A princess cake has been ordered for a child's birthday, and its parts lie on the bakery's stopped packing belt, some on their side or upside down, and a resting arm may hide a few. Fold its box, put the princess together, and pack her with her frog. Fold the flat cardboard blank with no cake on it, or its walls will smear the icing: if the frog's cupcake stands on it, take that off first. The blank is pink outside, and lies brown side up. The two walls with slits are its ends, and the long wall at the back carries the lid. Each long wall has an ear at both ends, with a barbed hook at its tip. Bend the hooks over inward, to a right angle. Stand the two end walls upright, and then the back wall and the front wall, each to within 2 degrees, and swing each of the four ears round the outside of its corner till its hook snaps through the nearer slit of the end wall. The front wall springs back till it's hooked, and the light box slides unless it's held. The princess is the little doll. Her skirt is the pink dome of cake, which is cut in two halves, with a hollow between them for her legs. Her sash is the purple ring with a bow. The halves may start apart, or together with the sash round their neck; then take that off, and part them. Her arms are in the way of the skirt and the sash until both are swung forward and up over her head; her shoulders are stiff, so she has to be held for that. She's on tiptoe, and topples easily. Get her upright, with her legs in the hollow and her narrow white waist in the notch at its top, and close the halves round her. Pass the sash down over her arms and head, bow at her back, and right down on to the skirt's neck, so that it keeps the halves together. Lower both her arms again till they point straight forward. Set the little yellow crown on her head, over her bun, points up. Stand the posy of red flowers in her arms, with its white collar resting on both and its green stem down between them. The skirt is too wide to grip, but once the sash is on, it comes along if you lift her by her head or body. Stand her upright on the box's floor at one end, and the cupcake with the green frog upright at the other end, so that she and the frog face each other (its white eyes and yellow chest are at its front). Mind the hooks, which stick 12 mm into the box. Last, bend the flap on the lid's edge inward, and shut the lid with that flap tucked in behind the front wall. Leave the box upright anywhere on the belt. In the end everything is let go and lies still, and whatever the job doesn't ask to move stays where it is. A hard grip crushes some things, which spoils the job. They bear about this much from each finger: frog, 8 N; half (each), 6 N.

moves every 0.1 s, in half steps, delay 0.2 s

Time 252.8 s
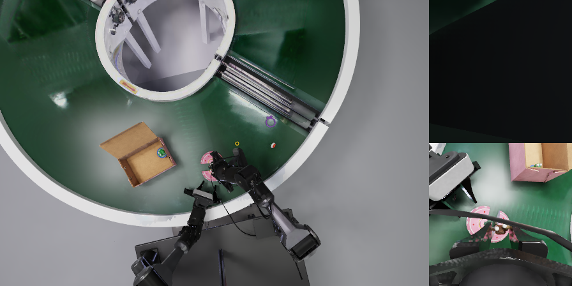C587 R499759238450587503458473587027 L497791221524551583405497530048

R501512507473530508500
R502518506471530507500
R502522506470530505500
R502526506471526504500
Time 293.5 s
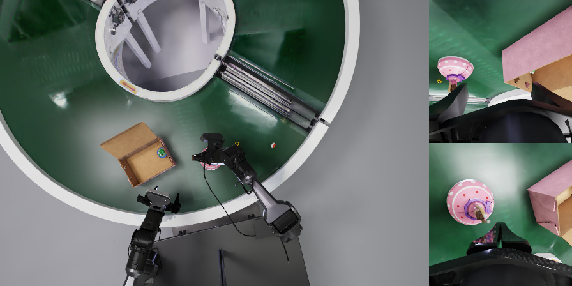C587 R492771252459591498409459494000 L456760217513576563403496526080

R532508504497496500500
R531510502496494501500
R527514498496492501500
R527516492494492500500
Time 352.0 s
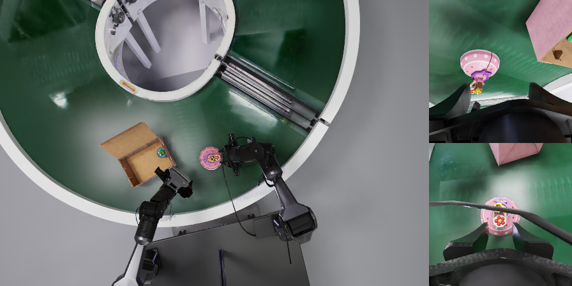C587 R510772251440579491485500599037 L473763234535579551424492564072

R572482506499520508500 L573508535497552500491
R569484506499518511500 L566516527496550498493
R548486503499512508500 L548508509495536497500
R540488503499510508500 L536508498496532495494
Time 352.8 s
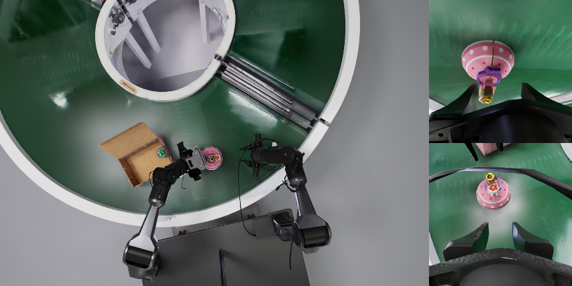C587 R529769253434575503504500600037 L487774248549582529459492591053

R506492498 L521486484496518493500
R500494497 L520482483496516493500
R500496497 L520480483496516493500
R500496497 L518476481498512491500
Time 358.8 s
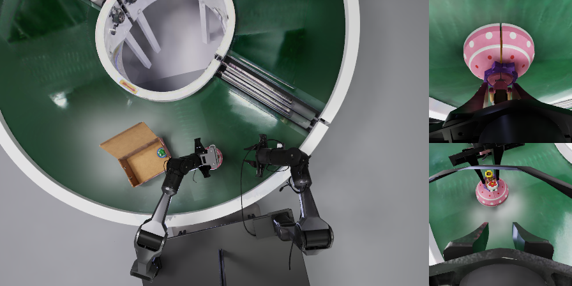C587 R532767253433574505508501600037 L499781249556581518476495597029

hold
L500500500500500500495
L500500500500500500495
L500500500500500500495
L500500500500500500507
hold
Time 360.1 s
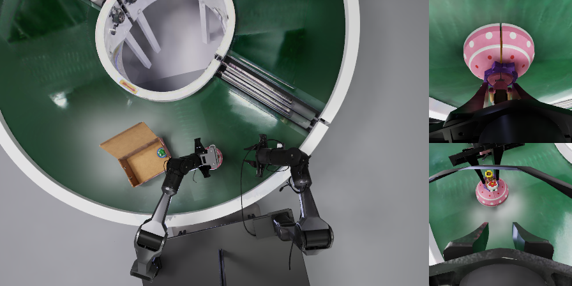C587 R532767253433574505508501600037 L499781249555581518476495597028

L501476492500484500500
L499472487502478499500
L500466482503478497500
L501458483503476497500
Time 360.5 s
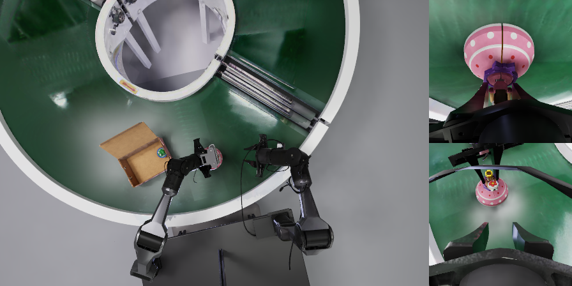C587 R532767253433574505508501600037 L499781249554582520471496596028

L501452486505474496500
L499442490506468495500
L496438493507466496500
L495436494507462496500
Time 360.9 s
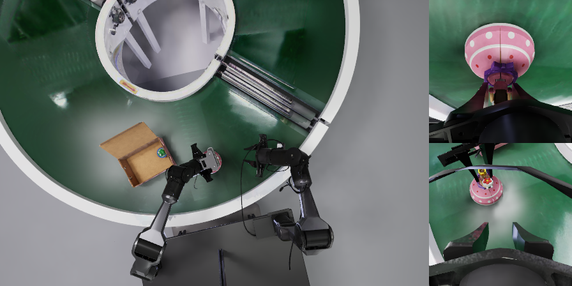C587 R532767253433574505508501600037 L499779245550583525458498591028

L493436495507462496500
L492436497507460496500
L489436499509460498500
L484436500510460496500
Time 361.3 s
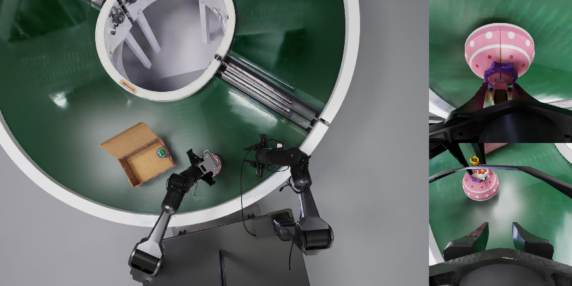C587 R532767253433574505508501600037 L498772242544583534441498581028

L480436499510460496500
L476436500511460498500
L474436501511460498500
L462434499511466498500
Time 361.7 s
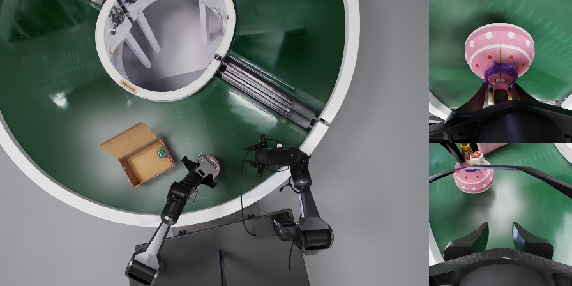C587 R532767253433574505508501600037 L495765240535584542425498566028

L449434497511472501500
L434440497510482502500
L422446502511488504500
L407462509511490504500
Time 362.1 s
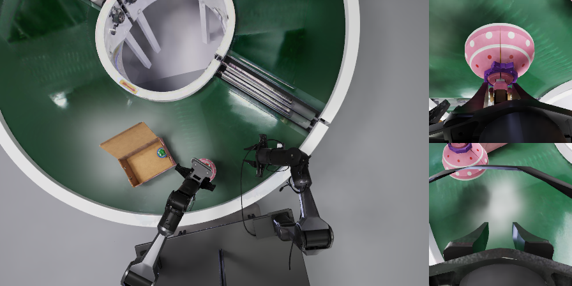C587 R532767253433574505508501600037 L491758237527584548414499551028

L401474512511492504500
L403484516511496504500
L404488518511500504500
L404488520511504504500
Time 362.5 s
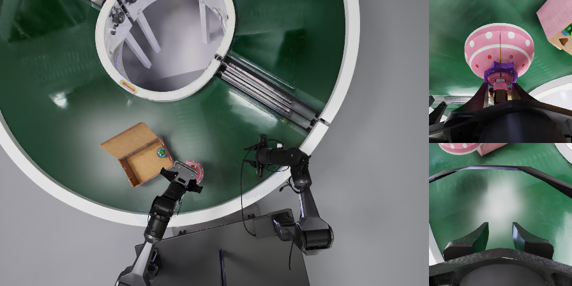C587 R532767253433574505508501600037 L477753236523584549411498545028

L405488522511506504500
L405488522510506502500
L406490521508508503500
L406492521508508503500
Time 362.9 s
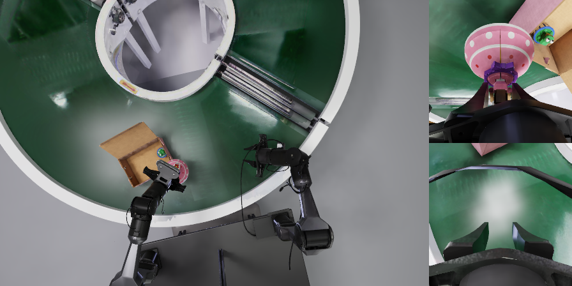C587 R532767253433574505508501600037 L462753237524583550411498546028

L408492519507508505500
L412496521505506503500
L419500523505506503500
L446504520506504500500
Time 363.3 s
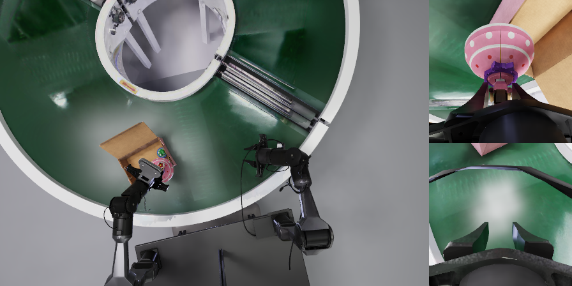C587 R532767253433574505508501600037 L447752238526583550413497550028

L453506517506504500500
L456504517
L463506516503504500500
L465506515
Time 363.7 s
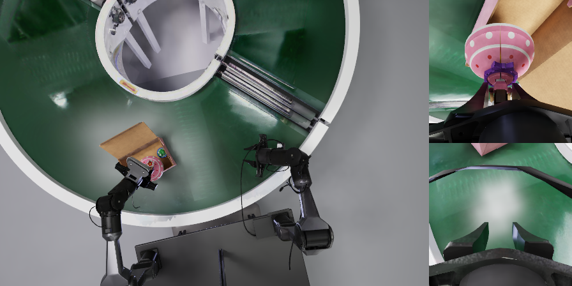C587 R532767253433574505508501600037 L438753240526582551415496552028

L471504515
L472502514
L478500514
L479500513
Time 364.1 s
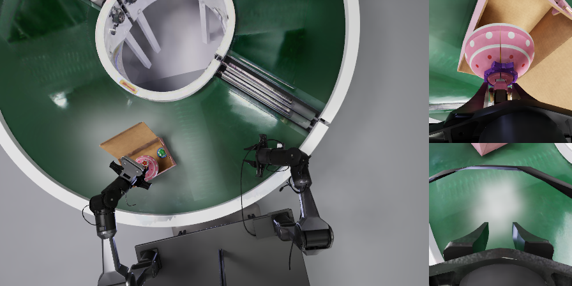C587 R532767253433574505508501600037 L433754240527582550415495553028

L481500511
L479502513502502499500
L479500513
L485500510
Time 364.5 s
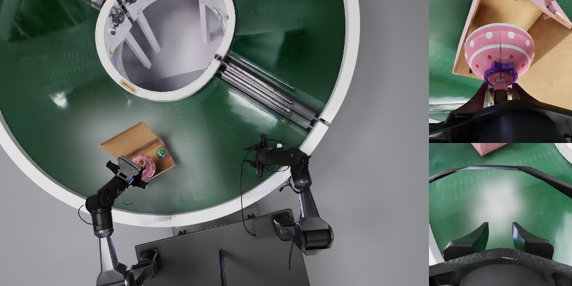C587 R532767253433574505508501600037 L430754241527582550415495553028

L489500509
L495498510
L497498508
L498498510
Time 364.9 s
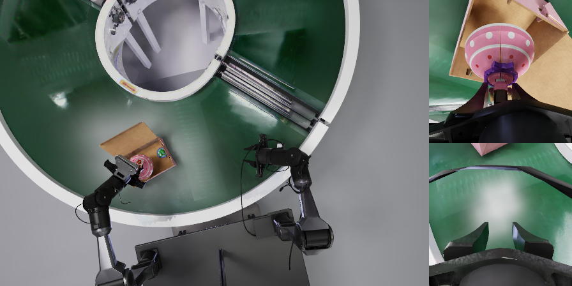C587 R532767253433574505508501600037 L428754241527582550416495554028

L498498510
L498498507
L498498504
hold
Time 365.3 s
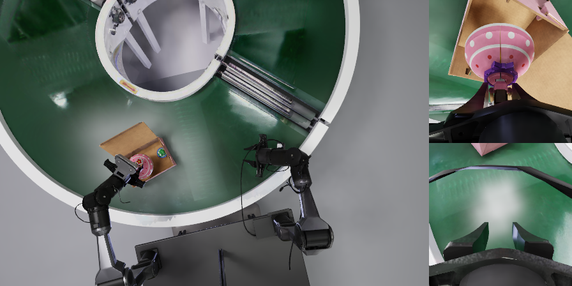C587 R532767253433574505508501600037 L428754242528582550416496554028

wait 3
L498508501
L498516504
L498528504
L498538501
L499542498
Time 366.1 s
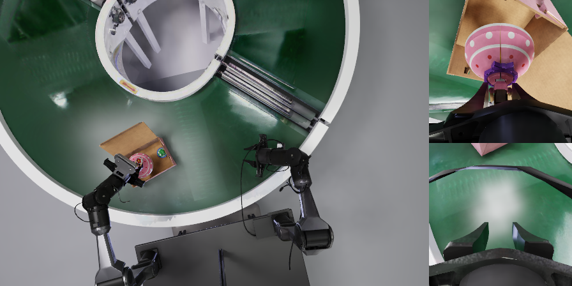C587 R532767253433574505508501600037 L428755242528582551416495554028

L499542498
L500542500
L500542500
L499542498
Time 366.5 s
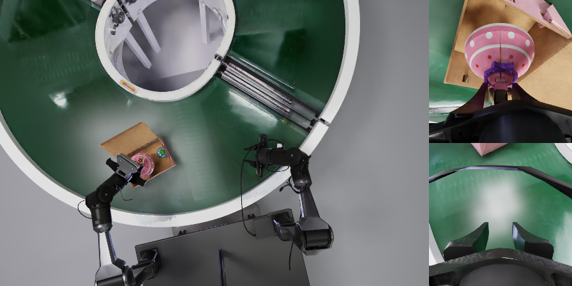C587 R532767253433574505508501600037 L427761243528582551416495554028

L499542498
L500542497
L500542497
L500542497
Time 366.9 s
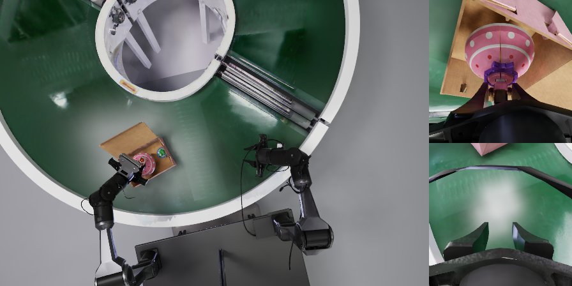C587 R532767253433574505508501600037 L427767243528581551416495554028

L500542497
L500540494
L500538494498504501500
L499532490498510501500
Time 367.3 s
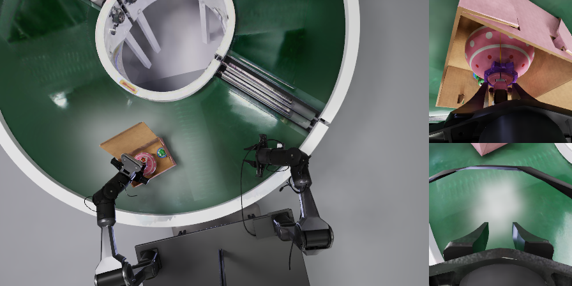C587 R532767253433574505508501600037 L427773243528581551416495554028

L498526489498514501500
L497522484497518500500
L498522483497518500500
L503522482494516500500
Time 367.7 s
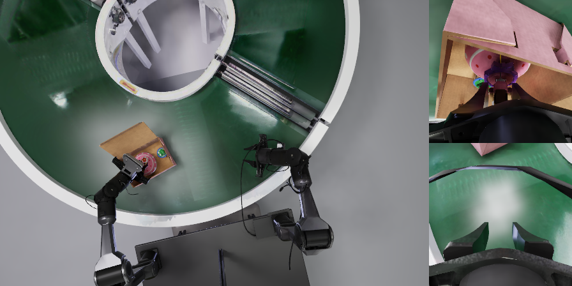C587 R532767253433574505508501600037 L427777243530581551418494558028

L505520482494514500500
L508520482495510497500
L508518482495506497500
L510514484495504497500
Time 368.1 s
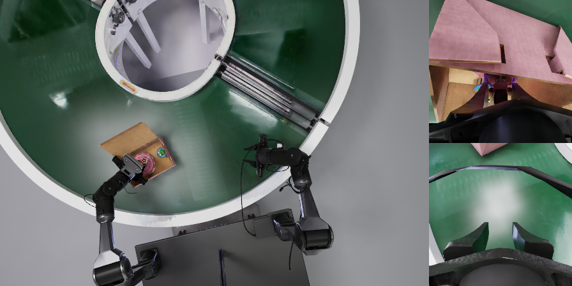C587 R532767253433574505508501600037 L425779243532581549423492563028

L508512485495502497500
L507510486495502497500
L507508486495502497500
L507508486495502497500
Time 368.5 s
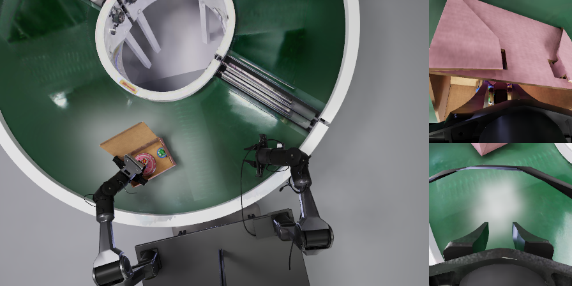C587 R532767253433574505508501600037 L425780242533581549424493564028

L508508485495502497500
L508508488495502497500
L506506489
L506504492
L505504493
L505504493
L503504495
L503504495
L502502496
L502502496
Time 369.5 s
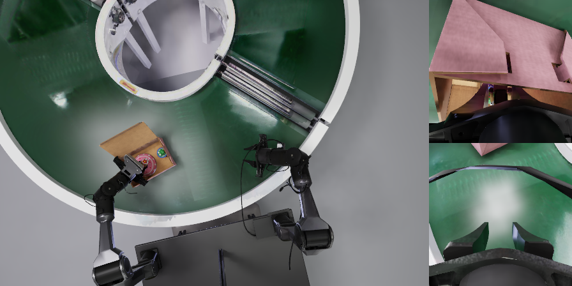C587 R532767253433574505508501600037 L426781241534581548424494564028

L502502496
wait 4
L502502499498500501514
L502502499498500501513
L500502500500500500508
L495498507
L495496507
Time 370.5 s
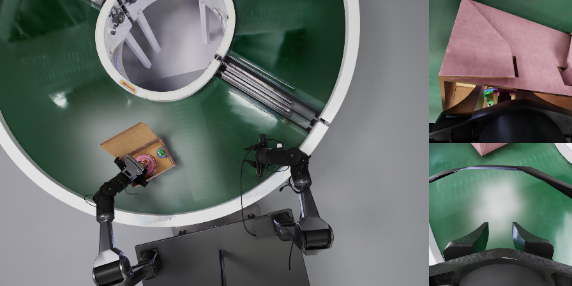C587 R532767253433574505508501600037 L427781240535582546424496565040

L497496508
L497482505
L497466503
L496452501
L497444500
L496424498504500505500
L493406498505502509500
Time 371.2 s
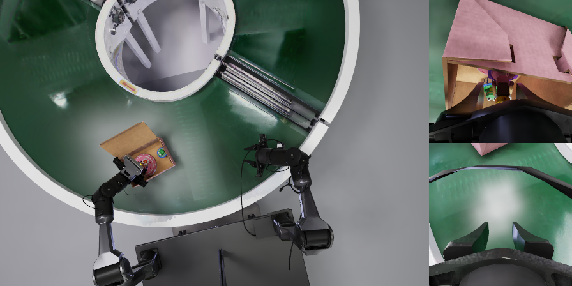C587 R532767253433574505508501600037 L426777240535581546424495565040

L490386501513506521500
L488374505519510531500
L485370510526512539500
L486368515527514540500
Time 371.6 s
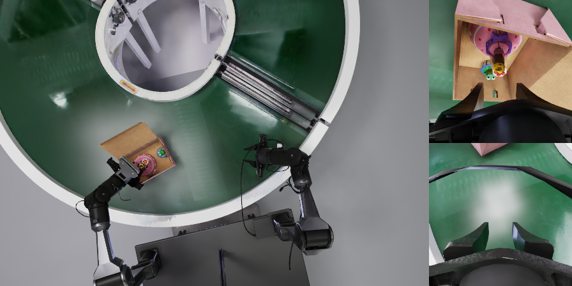C587 R532767253433574505508501600037 L425762240531582548427488567040

L472378535528514542500
L458390552527512543500
L446424569527510540500
L444462573522508534500
